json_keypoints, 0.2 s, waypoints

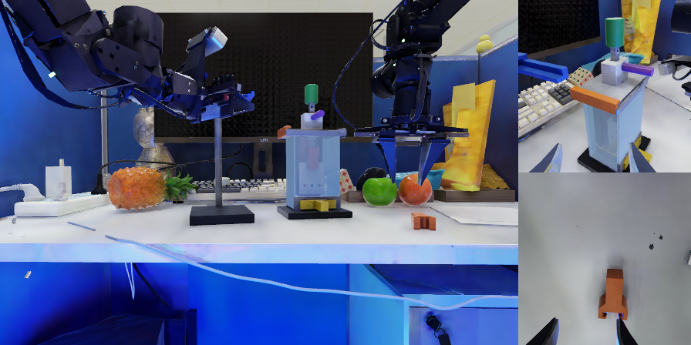R 459 -259 79, 5 3 -100, -22 -97 -4, 36. L 476 18 200, 67 -74 -6, -74 -68 0, 41. Camera -38 -13 99, 100 0 -2, 0 -100 -1
{"right": {"points": [453.4, -262.0, 198.4, 465.4, -231.1, 79.7, 452.8, -286.0, 77.5]}, "left": {"points": [395.2, 106.0, 206.6, 453.5, -3.1, 199.5, 498.8, 38.5, 199.7]}}

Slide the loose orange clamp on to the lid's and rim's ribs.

{"right": {"points": [456.5, -267.1, 192.4, 459.3, -235.5, 73.4, 446.9, -289.5, 71.7]}, "left": {"points": [395.9, 106.0, 207.7, 454.3, -3.0, 199.8, 499.6, 38.7, 199.8]}}
